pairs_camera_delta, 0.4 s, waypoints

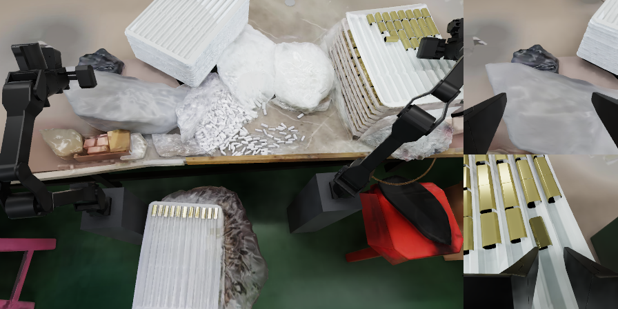R 680 -340 924, 14 -34 93, 99 11 -11, 25. L -488 -246 864, -6 -45 89, 100 -7 3, 86. Camera 989, -1 -38 -92

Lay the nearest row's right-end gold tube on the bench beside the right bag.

R: position x=-3 y=-9 z=+2 rotation rx=-0.4 ry=-0.3 rz=+0.5 grip=+1 | L: position x=+0 y=+0 z=+0 rotation rx=+0.0 ry=+0.0 rz=-0.1
